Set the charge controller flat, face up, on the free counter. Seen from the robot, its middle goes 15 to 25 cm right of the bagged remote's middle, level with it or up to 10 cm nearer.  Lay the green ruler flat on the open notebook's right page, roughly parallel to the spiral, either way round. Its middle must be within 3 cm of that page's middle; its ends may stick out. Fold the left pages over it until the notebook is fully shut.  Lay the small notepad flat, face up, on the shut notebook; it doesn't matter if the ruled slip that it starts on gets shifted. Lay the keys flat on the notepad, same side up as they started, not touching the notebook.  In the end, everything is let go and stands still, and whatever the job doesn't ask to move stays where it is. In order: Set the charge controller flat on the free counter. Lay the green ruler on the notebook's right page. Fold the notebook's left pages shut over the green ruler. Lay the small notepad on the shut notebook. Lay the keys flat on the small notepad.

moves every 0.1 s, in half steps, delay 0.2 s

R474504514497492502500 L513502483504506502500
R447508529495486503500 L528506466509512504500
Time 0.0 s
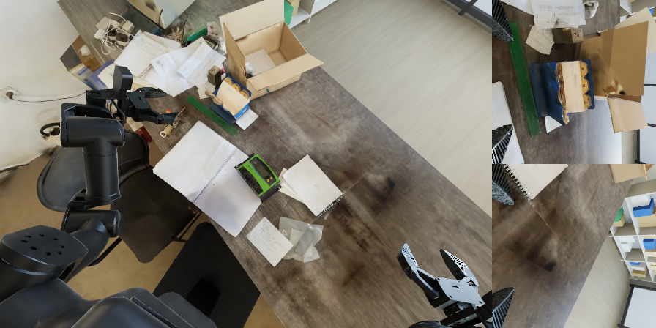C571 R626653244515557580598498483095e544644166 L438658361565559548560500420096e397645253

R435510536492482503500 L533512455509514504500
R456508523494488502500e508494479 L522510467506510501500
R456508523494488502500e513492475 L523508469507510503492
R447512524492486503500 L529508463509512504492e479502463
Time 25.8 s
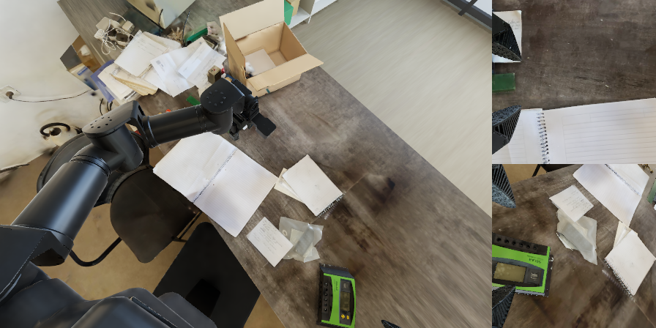C571 R581662193466576555593535508090e541605105 L496684345499600506431504428058e425609296

L478516521503496508493
L476518522503496508495
L483512518
L485508514502498503500
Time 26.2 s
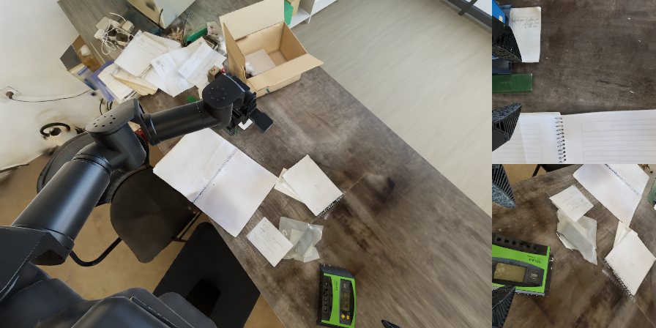C571 R581662193466576555593535508090e541605105 L492686351494600508434501425052e427608296

L488508510502496503500
L489508509e507490503
L491508508499498503500e507488503
L487504513
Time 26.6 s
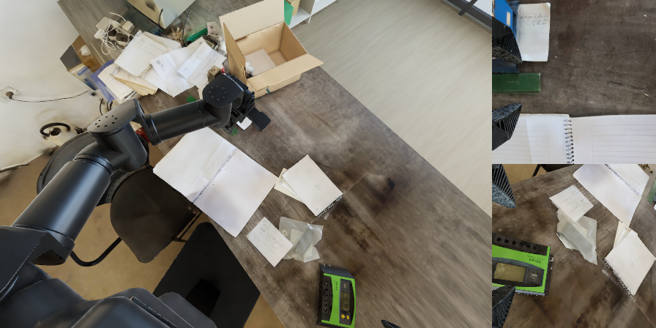C571 R581662193466576555593535508090e541605105 L489688353492599508435501424052e428608296

L492504510502500503500
L494506506
L498504504
hold
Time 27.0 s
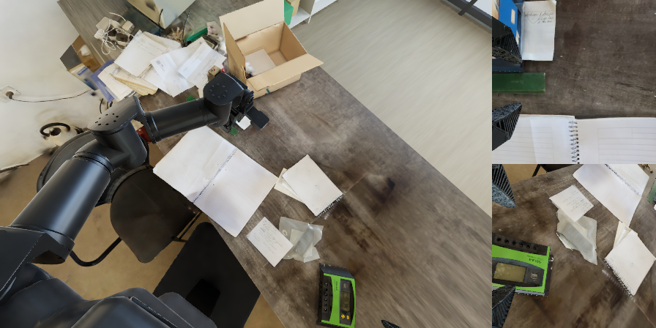C571 R581662193466576555593535508090e541605105 L487689355489599509436500423052e429607297

hold
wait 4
L500530500
L497560499500498500500
L493566493
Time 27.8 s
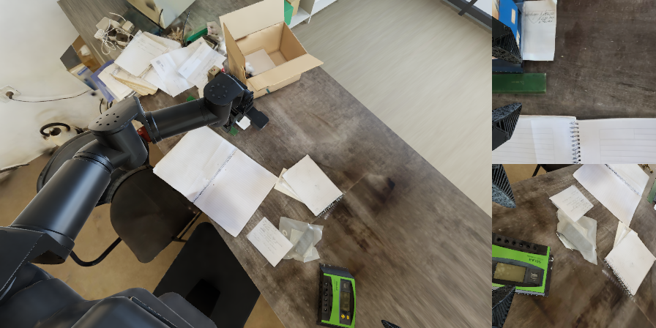C571 R581662193466576555593535508090e541605105 L487690356490599509436500423052e430607296

L494546494
L498532497
L498520497498500501495
L497514495498500501495
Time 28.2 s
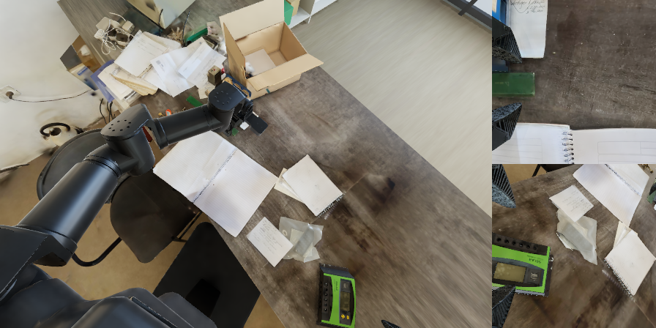C571 R581662193466576555593535508090e541605105 L487700356489599509436500423052e433610294

L500510496500500500492
L500508496500500500494
L501506497500498500491
L499502498500498500494
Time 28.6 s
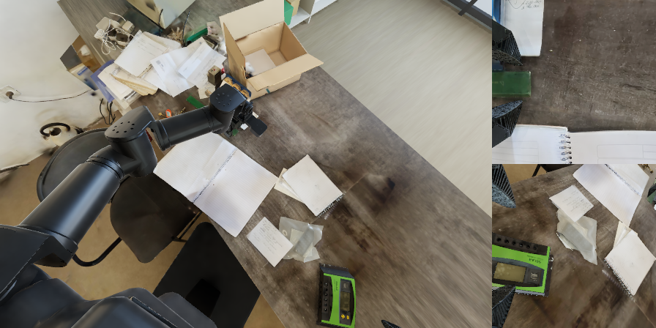C571 R581662193466576555593535508090e541605105 L487702356489599509436500423045e434611294

L499502498498500501490
L499502498498500501492
L499502498500500500494
L496502498
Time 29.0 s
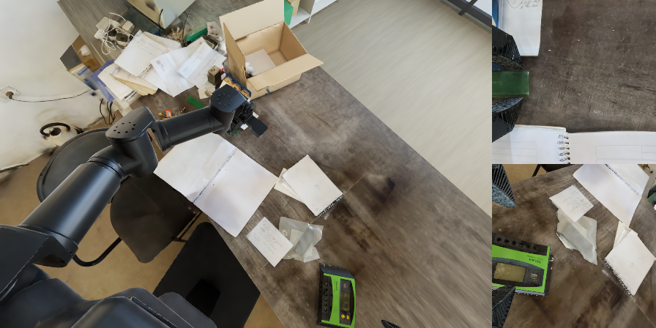C571 R581662193466576555593535508090e541605105 L487703356489599509436500423036e435611293

L496502498
L497502499
L497502499500498500491
L497502499500498500491
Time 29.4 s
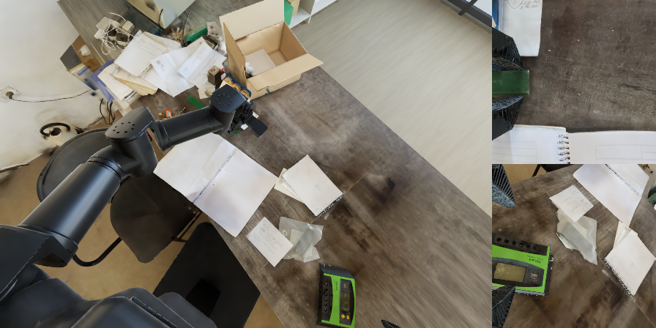C571 R581662193466576555593535508090e541605105 L487703356489599509436500423034e435611293

L499502498500500500492
hold
hold
L499490498
L499480498
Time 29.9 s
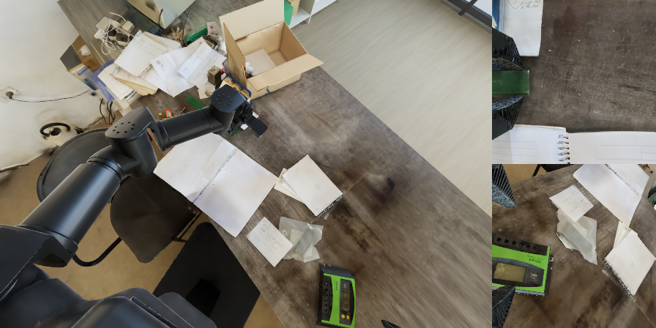C571 R581662193466576555593535508090e541605105 L487703356489599509436500423034e434611294

L496458493
L490440488
L497458495
L506482501
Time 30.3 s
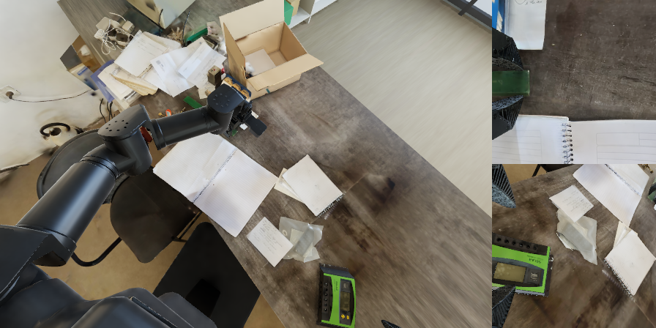C571 R581662193466576555593535508090e541605105 L485698353488599508437499423034e430611295

L507492503
L505492504
L503492505
L503492505
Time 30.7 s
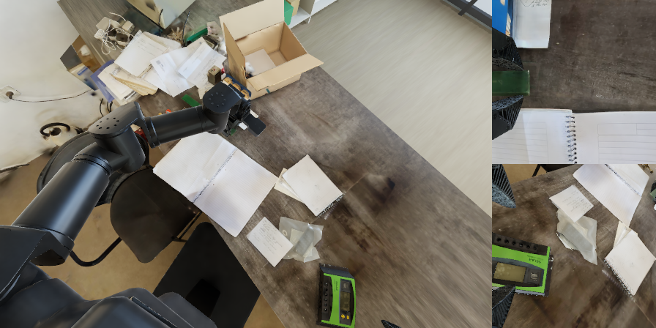C571 R581662193466576555593535508090e541605105 L484695353489599509436500423034e427610296

L504494502
L503496501
hold
hold
hold
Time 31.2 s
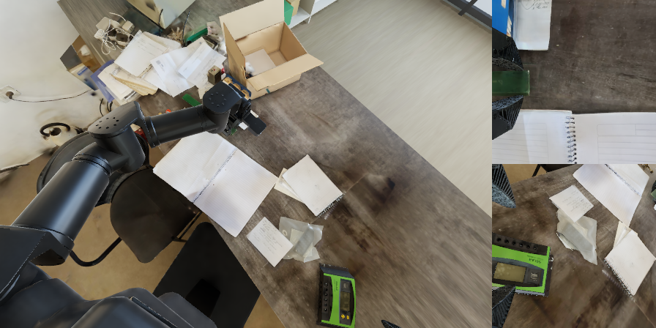C571 R581662193466576555593535508090e541605105 L485695353489599509436500423034e426610296

hold
L496486474500502500490
L491472449
L493470433498506501490
L498484459498506501490
L495498456500510500490
L487502439500514500490
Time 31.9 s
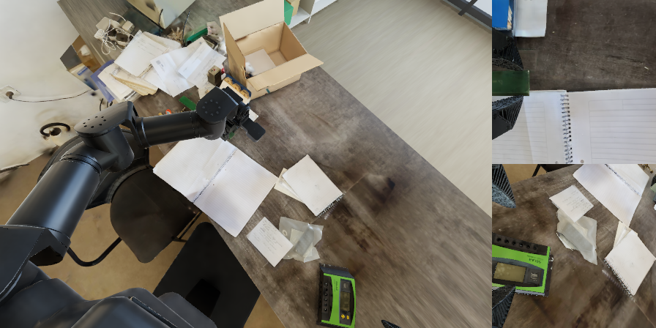C571 R581662193466576555593535508090e541605105 L483689345489599509436500423034e419609296

L488504422497518499490
L492504450498512501490
L490504452498512501490e478492502
L489502438500514500490e471490502
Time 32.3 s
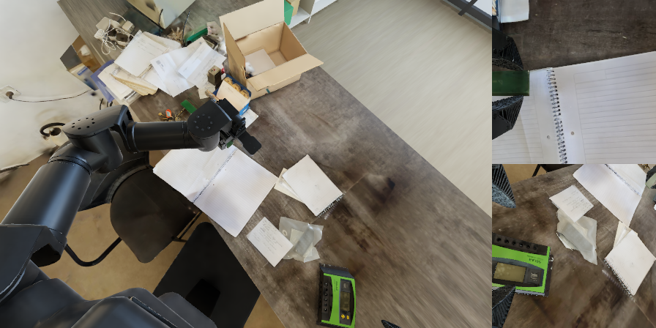C571 R581662193466576555593535508090e541605105 L482688334490599510429500430034e411610296

L489500427500518500490
L494502454500512500490
L490504452498514501490
L488502436498522501490
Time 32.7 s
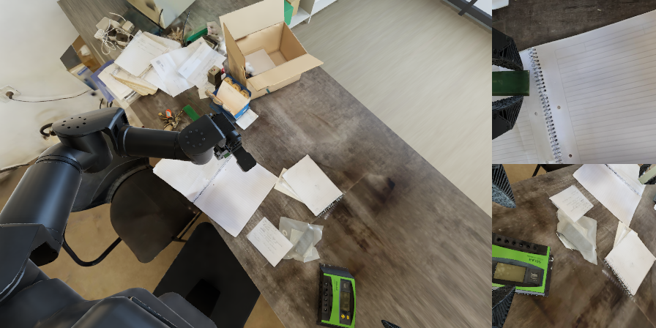C571 R581662193466576555593535508090e541605105 L480688323491599511423501437034e407609296

L488504425498526501490
L488506425498528501490
L487506423498532501490e477488501
L488506444498524501490e485486502
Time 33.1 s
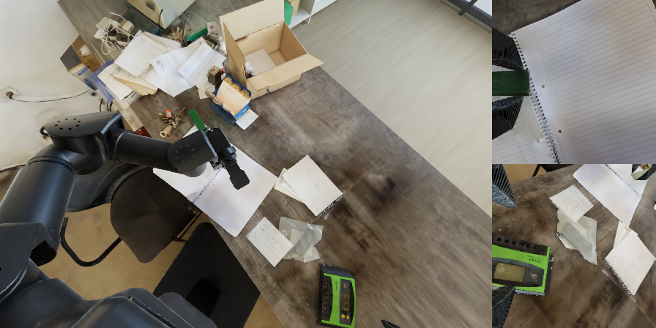C571 R581662193466576555593535508090e541605105 L479687311493599513414500449034e402609295

L489502450500526500490
L491502442500534500490
L489504431498540501490
L491504437498538501490
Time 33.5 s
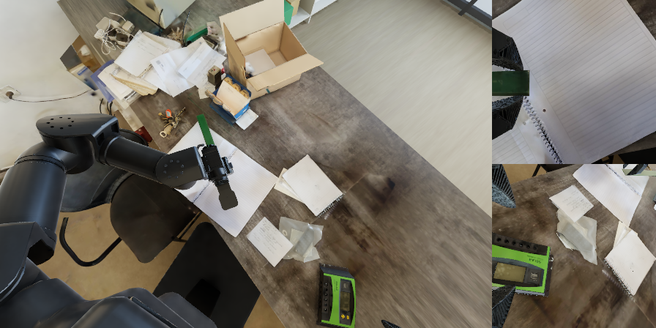C571 R581662193466576555593535508090e541605105 L476688299495599514405500468034e397607294

L490504443500538500490
L491504444500538500490
L490504447498538501490
L491504449498538501490
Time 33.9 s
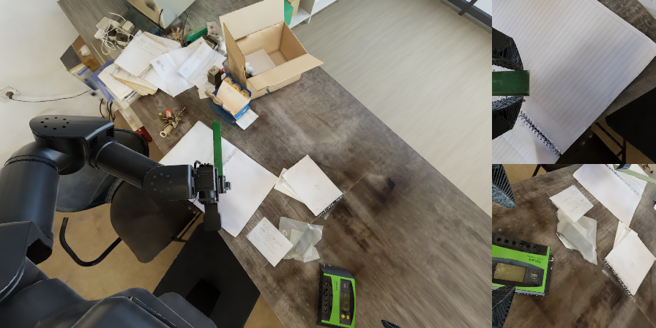C571 R581662193466576555593535508090e541605105 L475688286499599515400500495034e394606294

L492502450500536500490
L491504449500538500490
L491504449498538501490
L491504449498538501490
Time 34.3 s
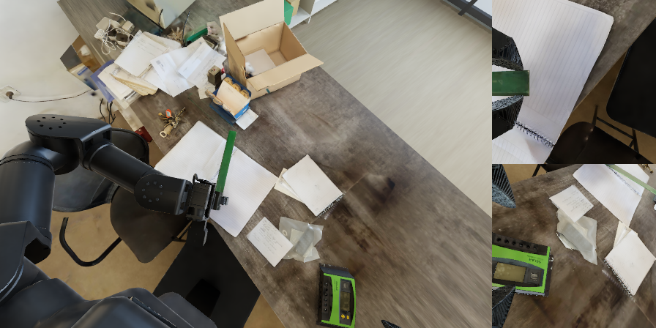C571 R581662193466576555593535508090e541605105 L473689276503599514403500523034e392605294

L492508450500538500490
L492512450498538501490
L495524458498528501490
L497530473500518500490
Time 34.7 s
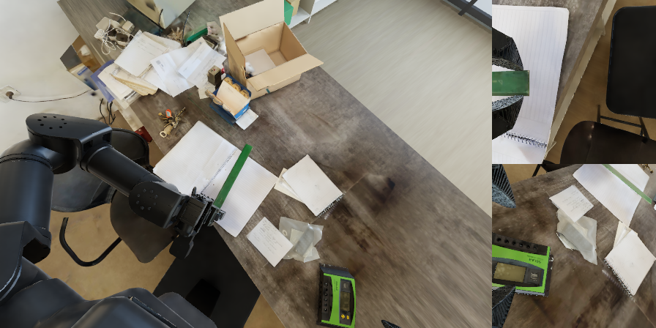C571 R581662193466576555593535508090e541605105 L471690266506599513413499548034e392604294

L493532478498514501490
L495522484498508501490
L496520490
L498520494
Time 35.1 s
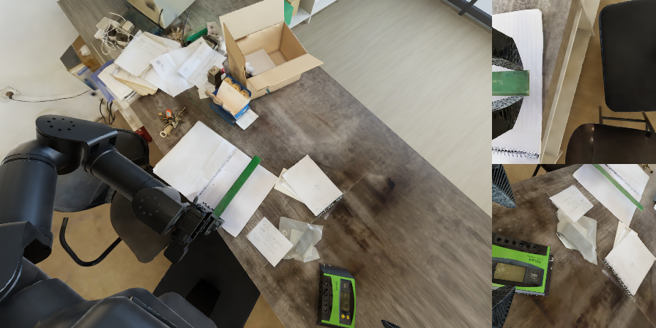C571 R581662193466576555593535508090e541605105 L471695262508599512419499559034e393606294

L498520497
L500516496
L498516494
L498516494
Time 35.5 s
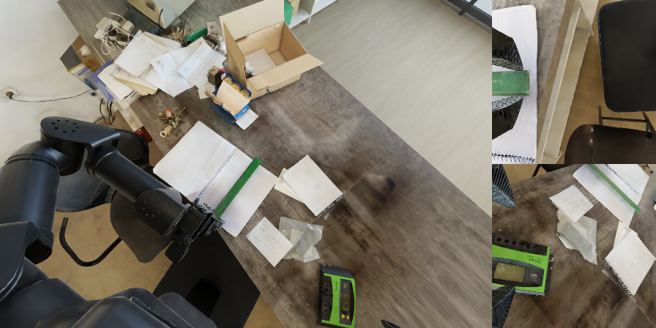C571 R581662193466576555593535508090e541605105 L471698262508599512420499560033e394607293

L498516497
L498510497
L500506496498500501518
L500506496498500501518
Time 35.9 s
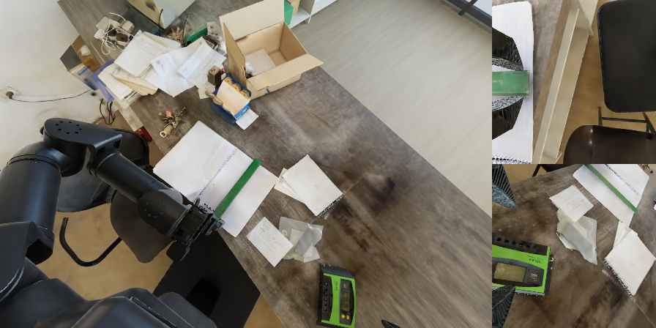C571 R581662193466576555593535508090e541605105 L471700262508599512420499560033e394608293

L500504496498500501515
L498504494497500499506
L500502496
hold
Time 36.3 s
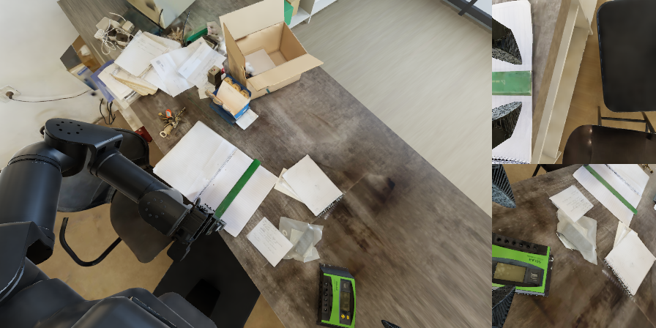C571 R581662193466576555593535508090e541606105 L471701261508599512420499560050e394608293

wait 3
R486500526505498497504 L497472502
R471498552507494496500 L494442506499500498500
R461494565510490496500 L498424511500500493500
R477494543508492497500 L499450510
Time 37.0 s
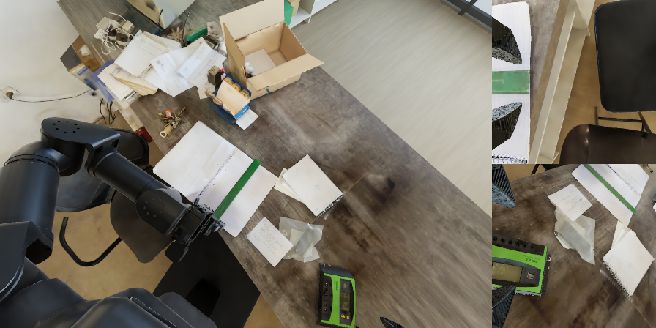C571 R580662196467576556594534509087e541606106 L470698261507599510420500559050e393606293

R476496544506492498504 L482474523496496490500
R471496559508492497500 L462482536491492482500
R462494567510488496500 L450480551492488479500
R477494543506492498500 L467486533495492489500
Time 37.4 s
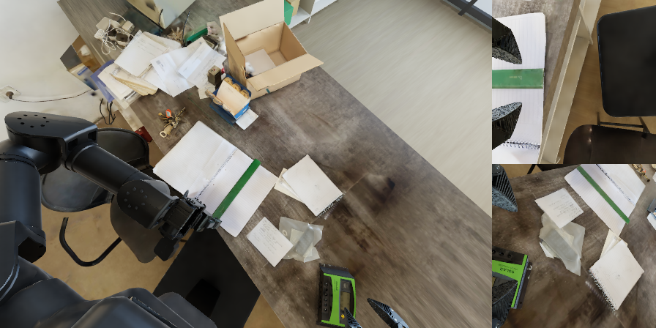C571 R574661206465574558594531516082e543610109 L467689264514599507419508558050e384599291

R476494541506494498504 L469492537496494490507
R472496556508492495500e512528526 L463494538493494481507
R462494567510488496500 L447496558493488481505
R477494543506494498500 L464498537495492489500
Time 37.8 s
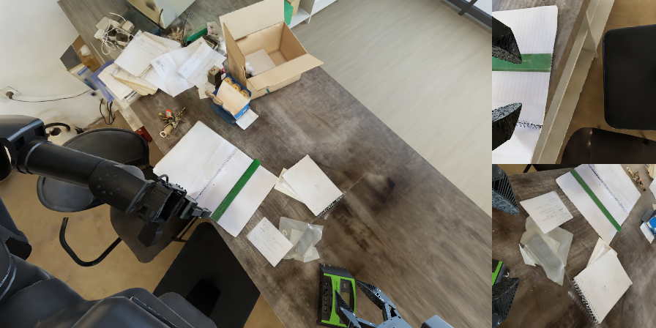C571 R568661216464572559593528523077e546613112 L460687270526597502418521554053e367589282

R476494541508492497504 L466498540495492489500
R469494555508490495500 L461496539491492482500
R458492565510486496500 L444498557494488483500
R475492542506490498500 L464500537496492490500
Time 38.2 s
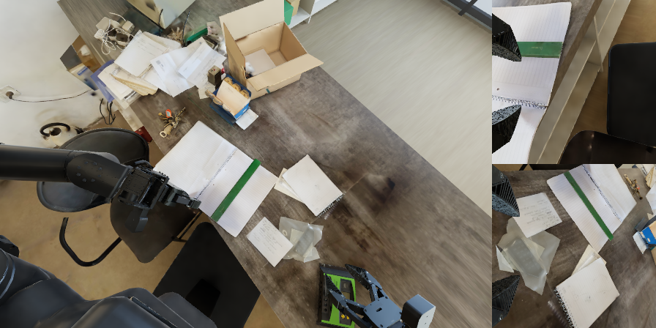C571 R563660226462570560592525529072e549617117 L452686277538593497419534547056e357582272

R474494540506492498490 L464500537496492490506
R465494553508490495494 L461494539491492482506
R454494562510484496500 L443498555491488482505
R473494539506490498500 L465500539495492489500e496484493
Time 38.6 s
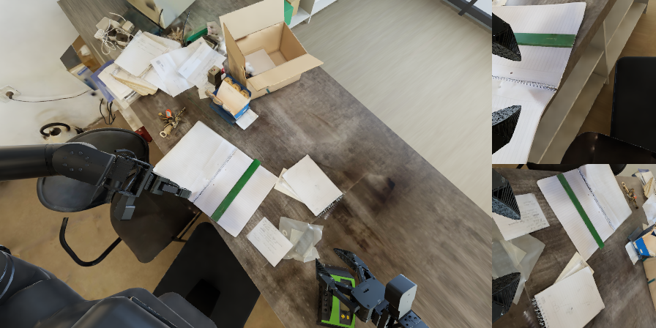C571 R557660236459568561591521537065e553620122 L445686284548588494421546540059e352578265

R474494538506490498494e512516530 L463502535495494489500e500486500
R463494550510486496494 L459500536491494482500
R453492561510484496495 L441504549490490485500
R473494539505490497500 L464502533495492492500
